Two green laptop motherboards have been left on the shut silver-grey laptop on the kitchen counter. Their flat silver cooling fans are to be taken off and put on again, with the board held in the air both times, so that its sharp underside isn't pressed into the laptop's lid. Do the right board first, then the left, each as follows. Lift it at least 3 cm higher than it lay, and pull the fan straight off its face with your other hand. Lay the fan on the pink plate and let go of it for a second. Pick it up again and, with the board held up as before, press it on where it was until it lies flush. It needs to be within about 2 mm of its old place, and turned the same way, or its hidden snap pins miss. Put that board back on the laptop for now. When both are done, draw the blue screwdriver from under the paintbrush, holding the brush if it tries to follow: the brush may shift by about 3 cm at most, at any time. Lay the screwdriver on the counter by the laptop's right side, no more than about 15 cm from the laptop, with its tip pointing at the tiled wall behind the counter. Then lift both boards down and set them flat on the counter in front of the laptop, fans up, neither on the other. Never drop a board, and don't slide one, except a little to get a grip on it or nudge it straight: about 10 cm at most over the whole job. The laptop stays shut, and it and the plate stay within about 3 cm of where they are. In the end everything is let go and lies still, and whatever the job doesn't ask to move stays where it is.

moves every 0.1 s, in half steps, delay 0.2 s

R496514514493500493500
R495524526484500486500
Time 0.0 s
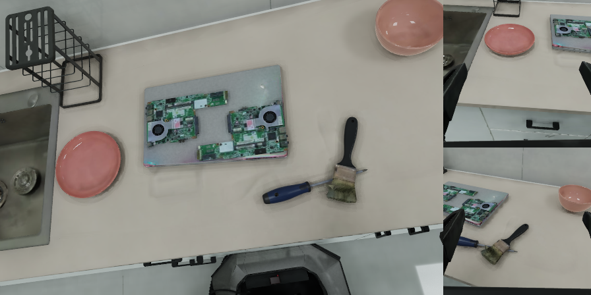C568 R559614264459502591591500541106 L406631234481517597598499520106

R494538548475498477500
R490542559472496470500
R485544567472492470500
R485542567473492472500
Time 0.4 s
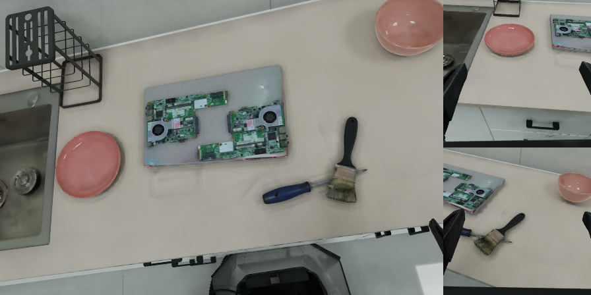C568 R558619269460516590591494541106 L406631234481517597598499520106

R485542569475490473460
R483540568477488475460
R477540568479486477472
R473540565481484479492
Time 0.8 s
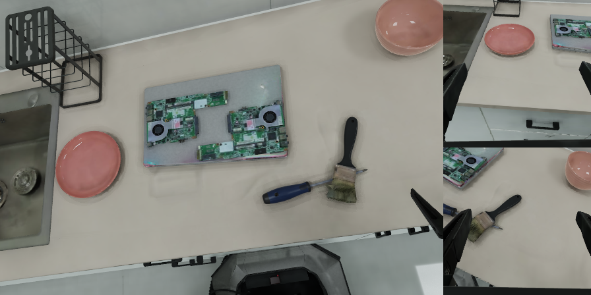C568 R555626281459538583586484549084 L406631234481517597598499520106

R466540562482480482500
R464540562482478484500
R458538559484476486500
R458538557483476488500
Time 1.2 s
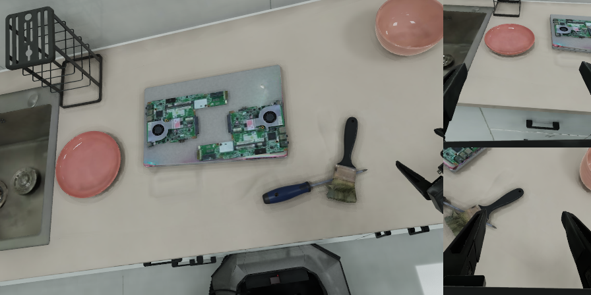C568 R550634294456554572575478562066 L406631234481517597598499520106

R453540554485474490500
R453540554485476490500
R449540550487476492500
R447538548487474492500
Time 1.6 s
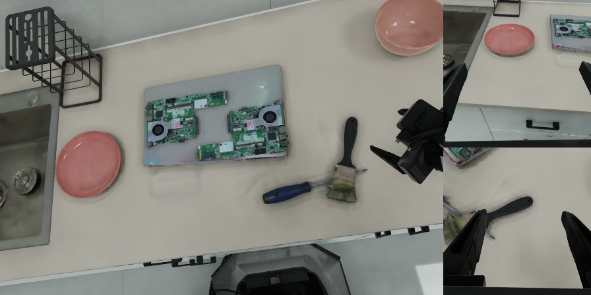C568 R543640303450563560564479574066 L406631234481517597598499520106

R446538545489474493500
R443538547489474494500
R442540545488474496500
R442540543488474496500
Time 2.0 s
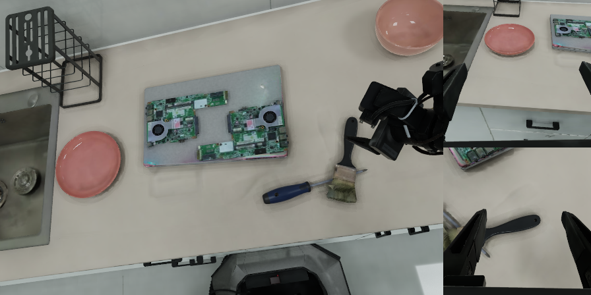C568 R533646312445569546549482585066 L406631234481517597598499520106

R441538539490474497500
R439538538490474497500
R437538536490474499500
R435538536490474499500
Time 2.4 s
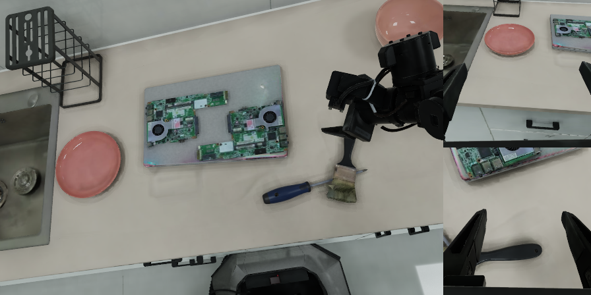C568 R522653319439573531533487594066 L406631234481517597598499520106

R433538532490472499500
R436534526492474499500
R455526518494484499500
R462520511496484499500
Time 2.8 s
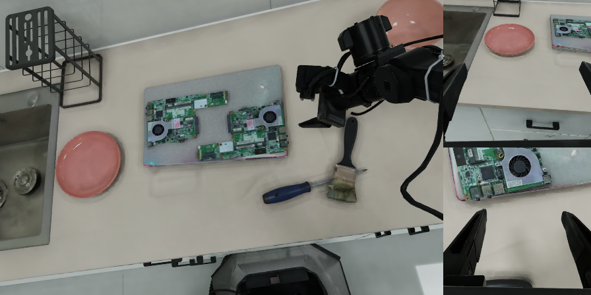C568 R509659326436575514513493599066 L406631234481517597598499520106

R465518508496484501500
R462514509496484501500
R469518506494486499500
R477514505496490499500
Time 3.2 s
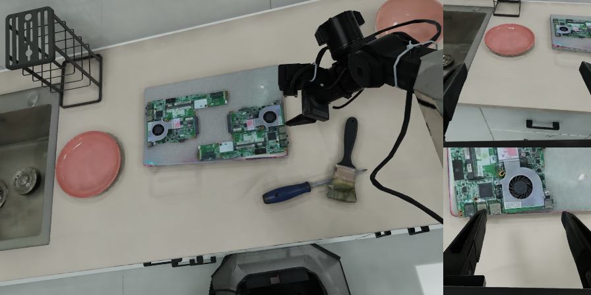C568 R503662327434575505503496600066 L406631234481517597598499520106

R481510504498492500500
R482508500498492500500
R480508499498492502500
R480508497498490502500
